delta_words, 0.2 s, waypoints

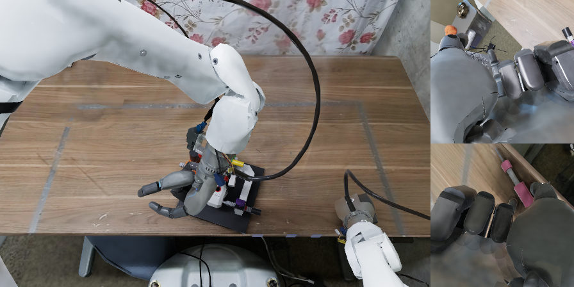R 376 852 291, 48 88 -5, -24 7 -97, 31, tips -52 -133 239, -51 -175 239, -18 -133 140, 0 -134 138, 15 -145 126. L -135 591 257, -94 29 15, 29 96 -4, 39, tips -64 140 220, -65 188 220, -27 150 121, -12 153 121, 8 162 108. Camera 866, 0 84 55, 100 0 0

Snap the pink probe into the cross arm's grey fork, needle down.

R down 4 tipaway 0 close 31t505491497i504511496l500500500 L right 0 tipaway 0 open 1t500500500i500499500m500500500r500500500
